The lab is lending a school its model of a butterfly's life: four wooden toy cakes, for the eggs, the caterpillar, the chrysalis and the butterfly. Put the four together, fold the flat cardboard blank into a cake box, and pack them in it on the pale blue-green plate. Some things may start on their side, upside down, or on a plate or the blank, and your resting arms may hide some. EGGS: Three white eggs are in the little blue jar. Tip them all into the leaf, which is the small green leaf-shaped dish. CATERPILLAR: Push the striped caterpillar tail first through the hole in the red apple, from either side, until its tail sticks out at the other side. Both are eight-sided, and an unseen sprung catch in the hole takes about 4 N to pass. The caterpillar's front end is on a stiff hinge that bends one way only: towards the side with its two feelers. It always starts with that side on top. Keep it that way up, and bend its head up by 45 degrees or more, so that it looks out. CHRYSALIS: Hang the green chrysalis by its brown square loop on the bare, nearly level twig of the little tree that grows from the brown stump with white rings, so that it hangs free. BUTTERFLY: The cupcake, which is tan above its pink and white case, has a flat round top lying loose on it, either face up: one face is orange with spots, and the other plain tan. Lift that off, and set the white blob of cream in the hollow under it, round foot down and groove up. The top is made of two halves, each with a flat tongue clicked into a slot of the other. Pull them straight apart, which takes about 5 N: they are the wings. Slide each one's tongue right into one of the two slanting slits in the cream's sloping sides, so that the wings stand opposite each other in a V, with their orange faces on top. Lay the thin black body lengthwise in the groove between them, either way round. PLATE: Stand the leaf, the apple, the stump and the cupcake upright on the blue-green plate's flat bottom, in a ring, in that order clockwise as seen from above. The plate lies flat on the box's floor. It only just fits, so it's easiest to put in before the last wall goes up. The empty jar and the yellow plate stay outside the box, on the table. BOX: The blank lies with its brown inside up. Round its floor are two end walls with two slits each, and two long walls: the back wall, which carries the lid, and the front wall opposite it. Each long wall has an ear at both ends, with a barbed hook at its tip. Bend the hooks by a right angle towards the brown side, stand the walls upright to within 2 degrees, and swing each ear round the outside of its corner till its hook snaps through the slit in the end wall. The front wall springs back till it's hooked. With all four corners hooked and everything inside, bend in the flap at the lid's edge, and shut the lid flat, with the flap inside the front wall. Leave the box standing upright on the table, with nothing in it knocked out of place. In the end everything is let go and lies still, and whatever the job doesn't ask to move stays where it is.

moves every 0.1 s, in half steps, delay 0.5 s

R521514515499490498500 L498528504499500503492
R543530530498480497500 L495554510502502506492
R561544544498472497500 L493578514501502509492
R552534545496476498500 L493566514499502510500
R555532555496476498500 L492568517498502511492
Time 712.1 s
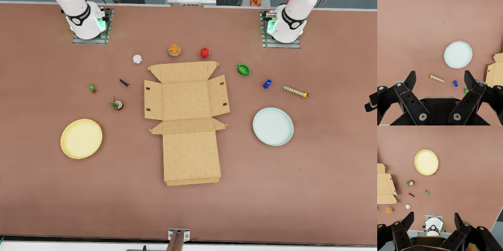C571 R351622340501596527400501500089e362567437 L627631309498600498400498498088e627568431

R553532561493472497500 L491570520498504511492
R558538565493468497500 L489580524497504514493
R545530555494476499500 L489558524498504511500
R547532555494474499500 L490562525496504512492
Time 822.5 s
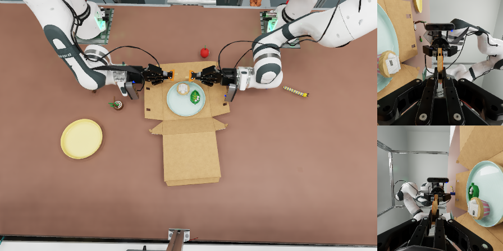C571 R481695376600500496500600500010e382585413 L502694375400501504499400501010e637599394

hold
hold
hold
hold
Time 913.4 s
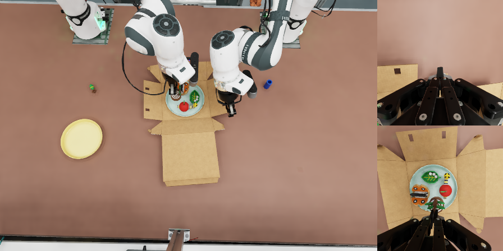C571 R483700361500600500496500400005e392583420 L543708334523592468508465406000e576583442

R496498500 L498498494
R497498502 L497498495
R497498502 L497496495
L496496498
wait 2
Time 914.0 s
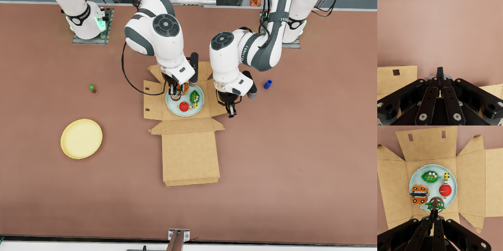C571 R483699361500600500496500400005e392582421 L544709334524592468508465407000e576583442

hold
hold
hold
hold
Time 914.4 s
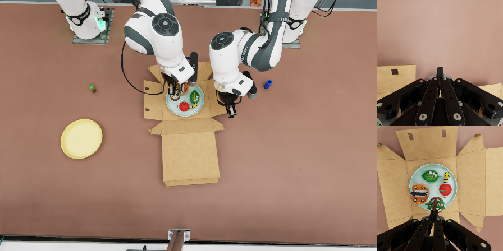C571 R482699361500600500496500400005e392582421 L543709333523592467508465407000e576583442

hold
R502512503
R502522506503500501495
R502534506
R505544504
R509552499
R510558494
R511562491
R510562489
R511560488
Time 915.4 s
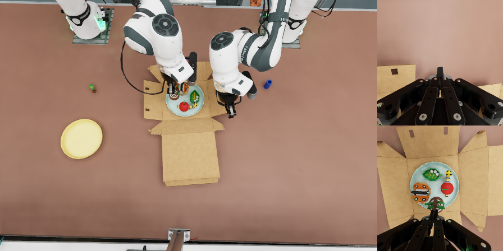C571 R481702363499600501497501400005e392583420 L543709333524592467508465407000e576583442

R512558490
R513552491
R513546491
R513534491
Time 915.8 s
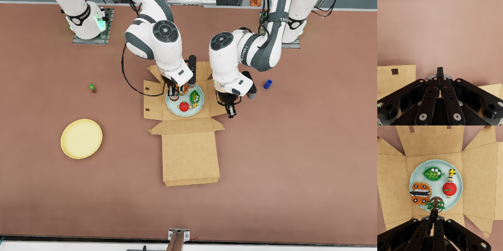C571 R481708363499600502497502400005e393585418 L543709333524592468508465407000e576583442

R513524491
R513518491497504502495
R513514491497504502495
R513514491
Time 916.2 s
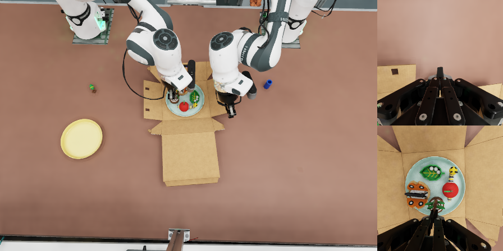C571 R481714363500600503498503400005e393587416 L543709333524592468508465407000e576583442

R512510492
R509506492500502500519
R503502493500502500519
R501502497500500500519
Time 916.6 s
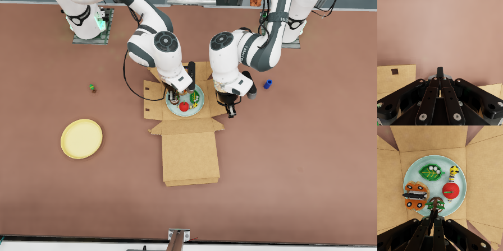C571 R481715363499600502497502400005e394588416 L543709333524592468508465407000e576583442

R498502501500500500510
hold
R498498504
R497496502
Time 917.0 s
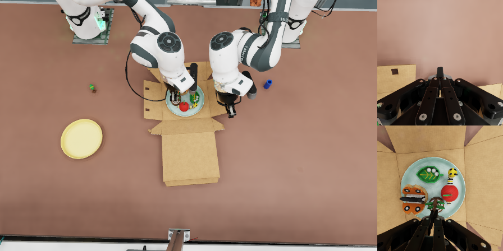C571 R483716362499600501496501400015e396589415 L543709333524592468508465407000e576583442

R497496502
R497498502
R497496502
R497498502
